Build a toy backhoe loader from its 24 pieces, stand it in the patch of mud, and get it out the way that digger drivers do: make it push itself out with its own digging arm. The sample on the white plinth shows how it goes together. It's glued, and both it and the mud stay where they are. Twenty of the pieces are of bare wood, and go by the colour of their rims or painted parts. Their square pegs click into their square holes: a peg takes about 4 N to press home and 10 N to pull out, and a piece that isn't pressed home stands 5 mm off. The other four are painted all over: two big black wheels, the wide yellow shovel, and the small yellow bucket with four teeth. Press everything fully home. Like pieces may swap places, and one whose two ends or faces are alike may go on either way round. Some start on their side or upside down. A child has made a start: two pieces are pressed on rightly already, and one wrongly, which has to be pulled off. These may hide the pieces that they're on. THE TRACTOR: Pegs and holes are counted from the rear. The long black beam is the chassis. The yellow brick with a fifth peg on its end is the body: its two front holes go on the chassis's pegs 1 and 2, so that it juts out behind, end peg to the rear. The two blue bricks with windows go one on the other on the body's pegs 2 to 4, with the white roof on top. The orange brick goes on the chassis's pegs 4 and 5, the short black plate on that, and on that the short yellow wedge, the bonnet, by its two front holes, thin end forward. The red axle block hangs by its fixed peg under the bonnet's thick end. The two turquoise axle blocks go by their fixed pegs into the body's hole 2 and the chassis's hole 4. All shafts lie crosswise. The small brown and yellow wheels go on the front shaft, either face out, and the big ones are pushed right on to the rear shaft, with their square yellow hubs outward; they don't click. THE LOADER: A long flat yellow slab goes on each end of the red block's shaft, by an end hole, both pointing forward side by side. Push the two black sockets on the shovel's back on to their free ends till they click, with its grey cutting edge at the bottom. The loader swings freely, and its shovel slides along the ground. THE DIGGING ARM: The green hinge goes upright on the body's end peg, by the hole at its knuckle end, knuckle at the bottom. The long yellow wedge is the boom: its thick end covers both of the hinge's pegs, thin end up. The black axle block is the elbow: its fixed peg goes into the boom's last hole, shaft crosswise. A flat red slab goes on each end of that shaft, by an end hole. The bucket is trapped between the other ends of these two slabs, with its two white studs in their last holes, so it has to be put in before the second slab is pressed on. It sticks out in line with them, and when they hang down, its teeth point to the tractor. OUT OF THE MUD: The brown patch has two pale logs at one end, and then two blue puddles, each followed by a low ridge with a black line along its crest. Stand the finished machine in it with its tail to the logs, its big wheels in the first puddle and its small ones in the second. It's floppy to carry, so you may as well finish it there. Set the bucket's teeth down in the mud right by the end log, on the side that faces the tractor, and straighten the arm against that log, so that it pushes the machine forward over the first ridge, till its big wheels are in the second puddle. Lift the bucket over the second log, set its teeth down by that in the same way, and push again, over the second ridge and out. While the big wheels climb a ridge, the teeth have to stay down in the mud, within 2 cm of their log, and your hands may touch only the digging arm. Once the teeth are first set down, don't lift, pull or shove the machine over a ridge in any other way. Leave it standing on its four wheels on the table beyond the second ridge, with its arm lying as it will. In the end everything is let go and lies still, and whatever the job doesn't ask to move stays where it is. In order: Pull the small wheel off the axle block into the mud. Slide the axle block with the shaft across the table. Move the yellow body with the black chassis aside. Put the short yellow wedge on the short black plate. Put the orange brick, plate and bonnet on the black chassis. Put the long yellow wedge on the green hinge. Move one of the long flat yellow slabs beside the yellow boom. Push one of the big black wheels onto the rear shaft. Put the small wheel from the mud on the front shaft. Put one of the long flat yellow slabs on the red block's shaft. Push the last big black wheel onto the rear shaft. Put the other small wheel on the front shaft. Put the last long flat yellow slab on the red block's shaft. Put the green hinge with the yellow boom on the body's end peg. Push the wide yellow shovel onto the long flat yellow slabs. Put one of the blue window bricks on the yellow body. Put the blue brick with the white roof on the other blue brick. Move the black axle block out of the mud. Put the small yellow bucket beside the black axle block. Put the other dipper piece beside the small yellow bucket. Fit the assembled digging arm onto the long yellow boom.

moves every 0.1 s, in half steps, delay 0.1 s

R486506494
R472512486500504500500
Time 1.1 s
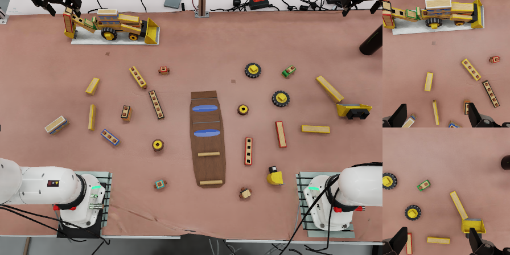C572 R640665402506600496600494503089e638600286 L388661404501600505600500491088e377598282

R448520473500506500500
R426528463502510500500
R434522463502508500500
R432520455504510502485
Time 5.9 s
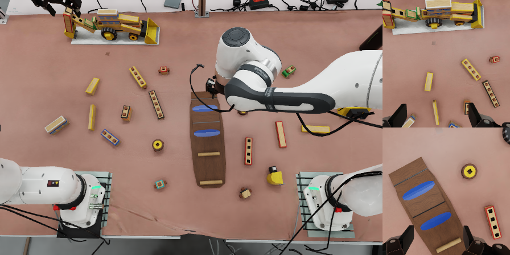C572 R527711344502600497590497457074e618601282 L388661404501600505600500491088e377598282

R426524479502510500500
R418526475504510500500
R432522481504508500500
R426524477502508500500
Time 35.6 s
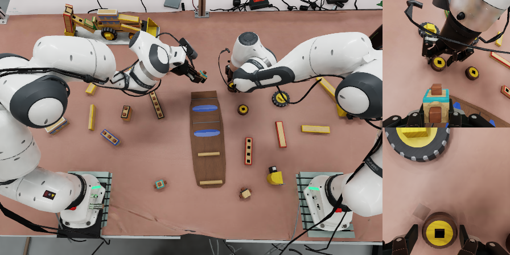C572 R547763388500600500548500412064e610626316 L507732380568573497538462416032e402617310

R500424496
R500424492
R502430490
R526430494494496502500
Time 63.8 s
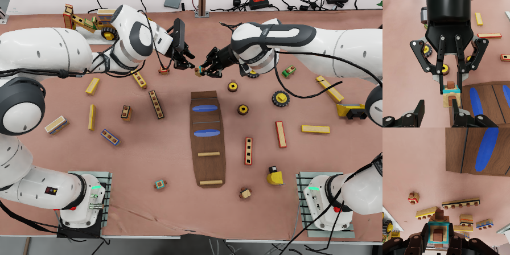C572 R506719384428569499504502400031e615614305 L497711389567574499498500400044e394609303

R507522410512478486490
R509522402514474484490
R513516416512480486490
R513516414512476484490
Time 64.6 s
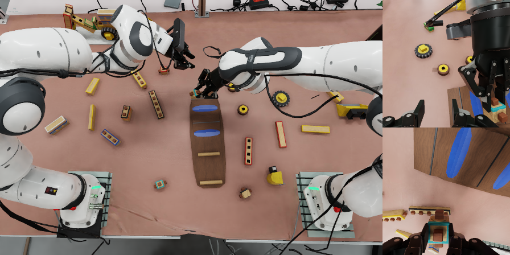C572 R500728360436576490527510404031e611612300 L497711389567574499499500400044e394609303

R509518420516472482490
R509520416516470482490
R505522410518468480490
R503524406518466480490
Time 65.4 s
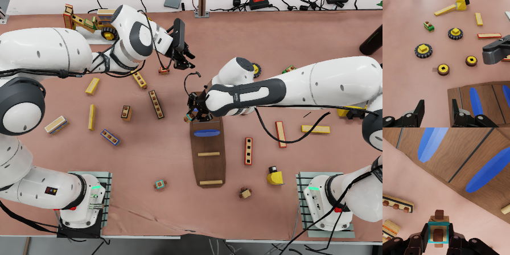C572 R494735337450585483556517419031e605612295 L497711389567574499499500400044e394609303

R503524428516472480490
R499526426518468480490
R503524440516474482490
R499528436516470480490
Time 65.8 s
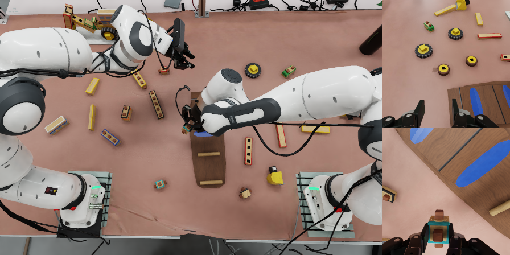C572 R490739324461590483571518432031e601612291 L497711389567574499499500400044e394609303

R495530434516466478490
R498524452512474480490
R491524448514472480490
R487526446516466478490
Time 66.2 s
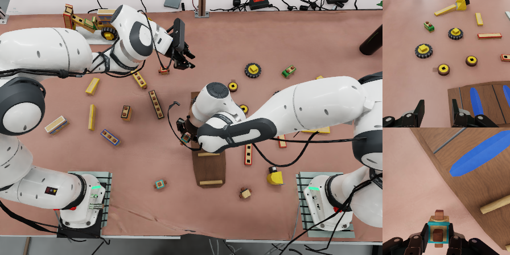C572 R488742314469594484582518445031e597613288 L497711389567574499498500400044e394609303

R481528442520460476490
R475528438520458474490
R471526446522458474490
R468524458522458474490
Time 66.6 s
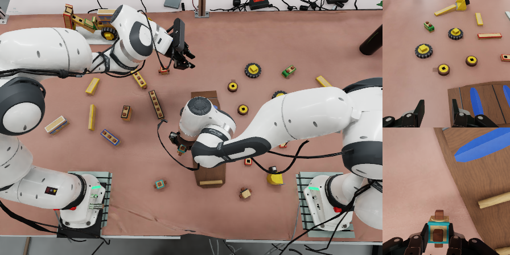C572 R484746303482598487594513467031e591616284 L497711389567574499498500400044e394609303

R466522476522460474490
R466522490522462476490
R474530504520472480490
R482534512516480484490
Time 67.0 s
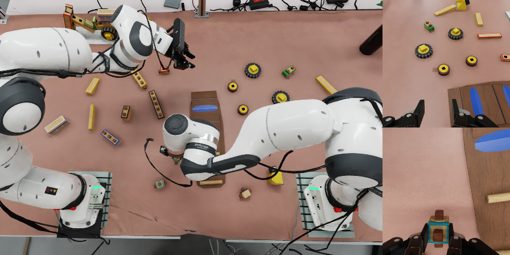C572 R479748295493599493599506487031e584621281 L497711389567574499498500400044e394609303

R492536516512486488490
R500530518510490490490
R506522520510492492490
R510516518508494492490
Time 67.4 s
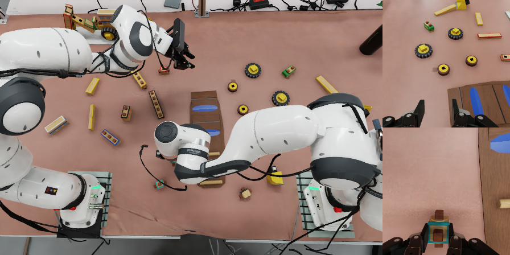C572 R475754294497600496600503495031e579626281 L497711389567574499498500400044e394609303

R510514516508496494490
R510512516508496494490
R510512516508496494490
R510512516508496494490
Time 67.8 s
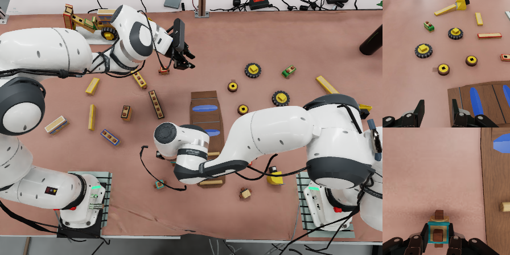C572 R475756295498600496600502496031e577628281 L497711389567574499498500400044e394609303

R508508516508496496490
R508506516508496496490
R508502516508496496490
R506500516508496496490
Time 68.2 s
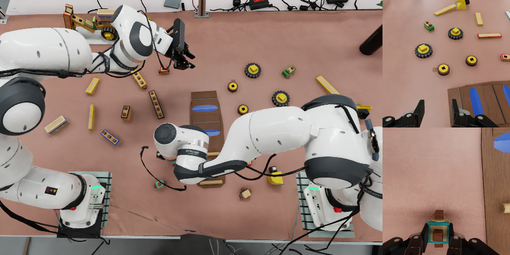C572 R475758295499600496600501496031e577629282 L497711389567574499498500400044e394609303

R506498516508496496490
R508498514508496496490
R508500512506498496490
R508498506
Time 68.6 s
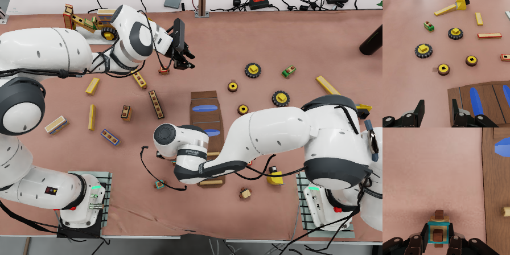C572 R475758296499600498600501498031e576629281 L497711389567574499498500400044e394609303

R506498502
R504498502
hold
hold
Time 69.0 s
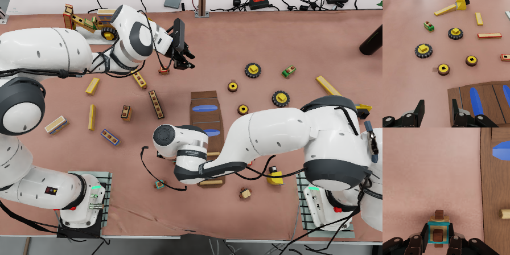C572 R476758297501600500600499499031e576629281 L497711389567574499498500400044e394609303

hold
hold
hold
R500500498
R500504498
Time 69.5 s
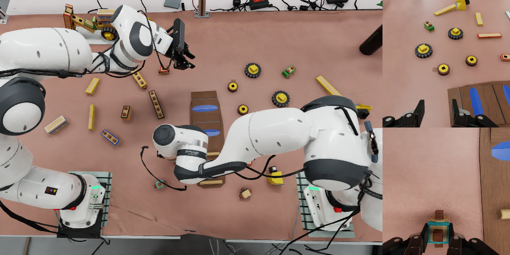C572 R476758297501600500600499498031e576629281 L497711389567574499498500400044e394609303

R500504498
R500506498
R500506498
R500506498
R500504498500500500514
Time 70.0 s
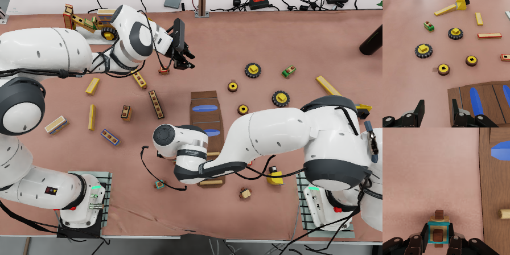C572 R476758297501600500600499498031e576629281 L497711389567574499498500400044e394609303

R500502498500500500512
R500500498500500500512
R500500498500500500507
R500492498
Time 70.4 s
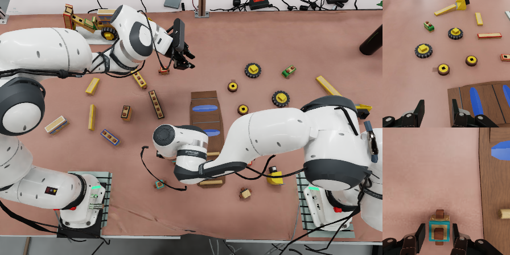C572 R476758297501600500600499498043e576629281 L497711389567574499498500400044e394609303

R500482498
R500462498
R502442498
R504428498
R506422496
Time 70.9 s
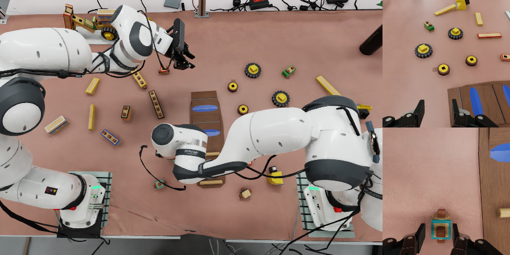C572 R475755297501600501600499498043e577628280 L497711389567574499498500400044e394609303

R508440494 L494504502498494502500
R508462492 L486506504494490504500
R508482492 L474514506486482506500
R508494490 L462518510478476510500
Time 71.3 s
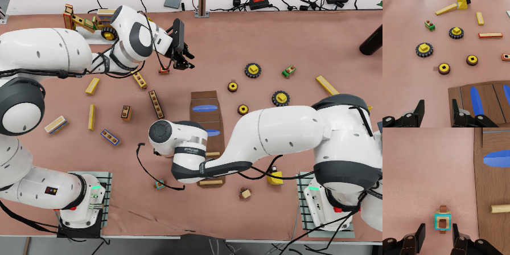C572 R475747298501600502600499498043e579625279 L497712389567575500500499400044e394609302

R508498492 L448524513472468514509
R508496492 L438530513468462518509
R506496496 L434534511466460522509
R504494496 L432534509464460522500
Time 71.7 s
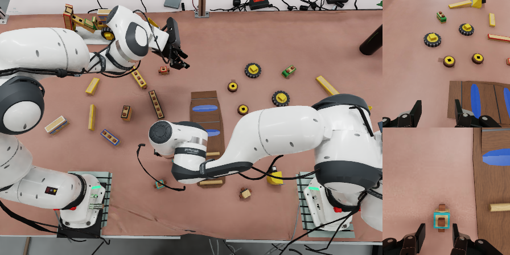C572 R476747297501600501600499498043e580624279 L490715392564577501517487402052e393609303

R502494498 L434534507466460522500
R500496498 L434534507466458522500
L434536507468456524500
L434536505468456524500
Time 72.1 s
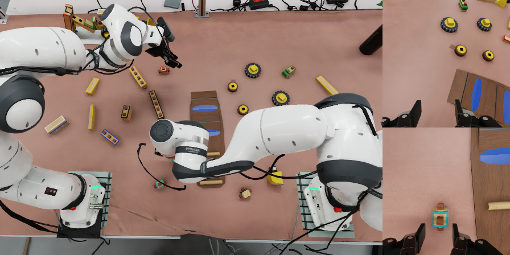C572 R476746297501600500600499497043e580624280 L480720394557582501539474412053e393609303

L434534505470456524500
L432534505470456524500
L432534507472454524500
L432536507472454524500
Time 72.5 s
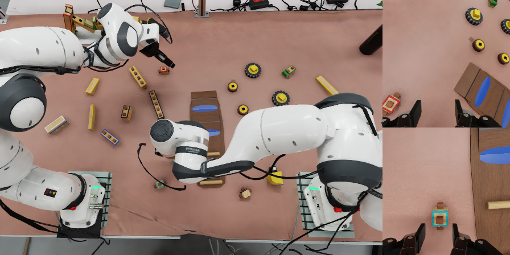C572 R476746296501600500600499497043e580623279 L470725396549587501561466428053e393609303

L432536509474454524500
L434538509474452524500
L434538511476452526500
L434540511476452526500
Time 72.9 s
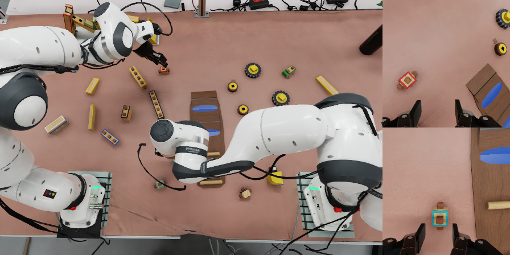C572 R476746296501600500600499498043e580623279 L462728398543590501577464447053e393609303

L436542513478452526500
L436546515480450526500
L436548517482450526500
L436552517482450526500
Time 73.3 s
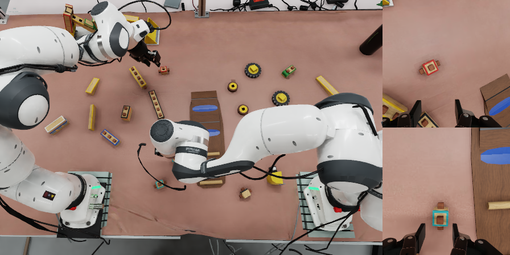C572 R476746296501600500600499498043e580623279 L451732399533594501592468476053e393609303

L436554519484450526500
L436554521484450528500
L434552523486450528500
L436550523486450528500
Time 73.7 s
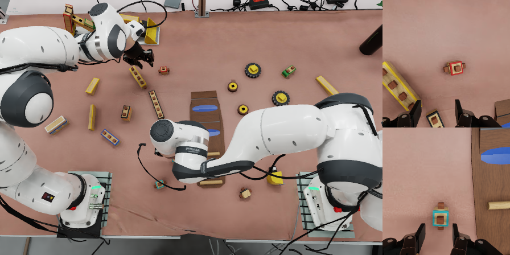C572 R476746296501600500600499498043e580623279 L441737401524597501597476503053e394610305

L436550525488448528500
L438548527490450528500
L456540528494464524500
L462536528494470522500
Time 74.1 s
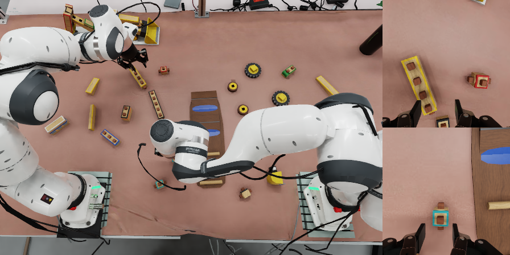C572 R476746296501600500600499498043e580623279 L432742402515599501594485530053e396612306

L466532526496472520500
L464530526496474520500
L472526524496482520500
L474524524498484518500
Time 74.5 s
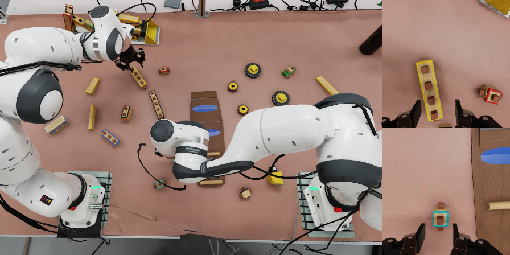C572 R476747297501600500600499498043e580624280 L428744403511599501590490543053e397613307

L478524524498486518500
L476524522498484518500
L480522522498488518500
L480522522498488518500
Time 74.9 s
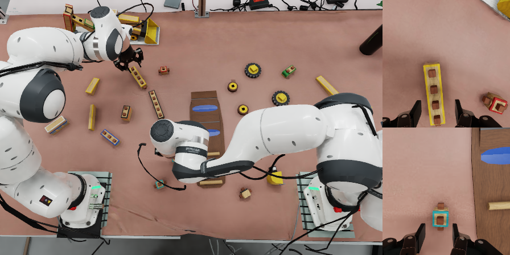C572 R476747297501600500600499498043e580624280 L426746404508600501587492549053e398614308

L480522522498490516500
L480522522498490516500
L482520522498492516500
L484518520498496516500
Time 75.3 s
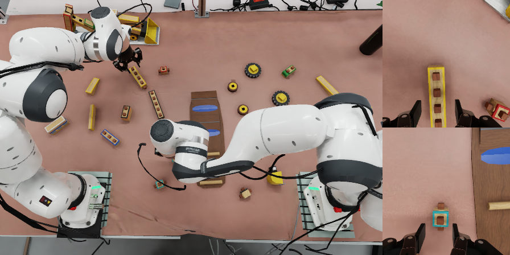C572 R476747297501600500600499498043e580624280 L424747405507600501584494554053e398614308

L488516520498498514500
L490514518498498514500
L490514518498498514500
L490514518498498514500
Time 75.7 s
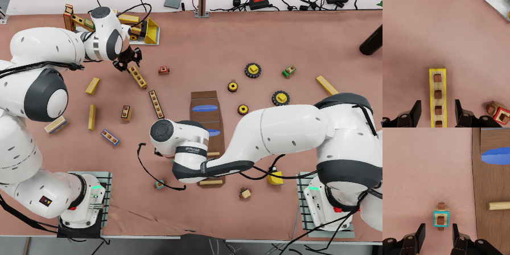C572 R476746297501600500600499498043e580624280 L423747405505600500583495555053e399615309

L494514518500500512500
L498510514500500508500
L500506508
hold
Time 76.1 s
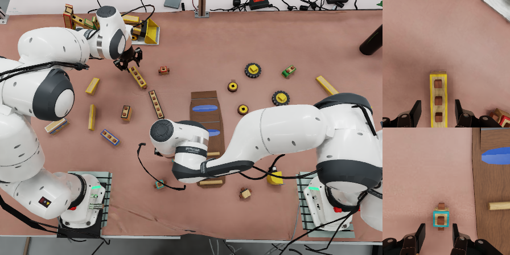C572 R476747297501600500600499498043e580624280 L422749407500600500583500556053e401617310

L496496500
L496494498
L498494496
L500494494
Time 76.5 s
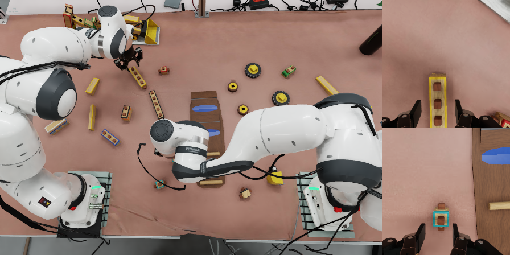C572 R476747297501600500600499498043e580624280 L422749408499600500583501556053e401618311

L502496494
L502496494
L502496494
L502496494
L500496494
L500496494
L502496494
L500496494
L500498494
L498498496
hold
